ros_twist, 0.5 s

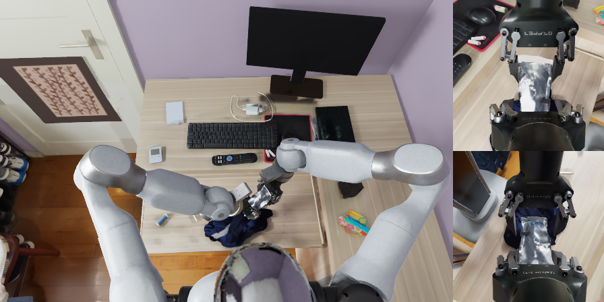R 383 -95 144, -13 24 -96, 88 47 0, 61. L 368 -63 127, 25 -47 -85, -88 -47 0, 78. Camera -9 42 1314, 46 0 -89, -4 -100 -1

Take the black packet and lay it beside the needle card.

right_twist: {linear: {x: 0.005, y: -0.018, z: 0.012}, angular: {x: 0.00, y: 0.00, z: 0.00}}
right_gripper: {position: 0.054}
left_twist: {linear: {x: -0.003, y: 0.011, z: 0.019}, angular: {x: 0.00, y: 0.00, z: 0.00}}
left_gripper: {position: 0.082}
